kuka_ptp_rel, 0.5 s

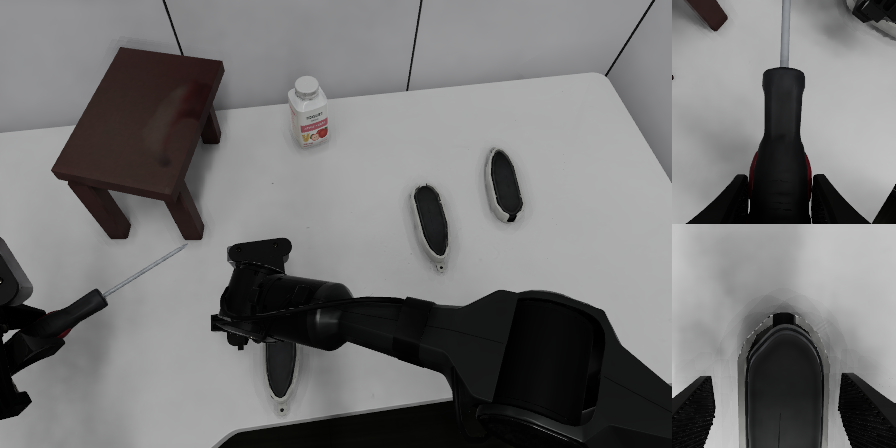R joints 60 131 -98 -15 57 69, 272 83 43, 25 -1 -97, -2 -100 0, 64. L joints 25 65 -47 -27 67 93, 232 315 196, 34 -30 -89, -83 -55 -13, 32. Camera 29 29 693, 52 -6 -86, -11 -99 0

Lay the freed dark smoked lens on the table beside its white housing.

R: PTP_REL {A1 -0.09, A2 -0.21, A3 0.12, A4 -0.10, A5 0.16, A6 0.15}
R: GRIP(33.8)
L: GRIP(18.0)
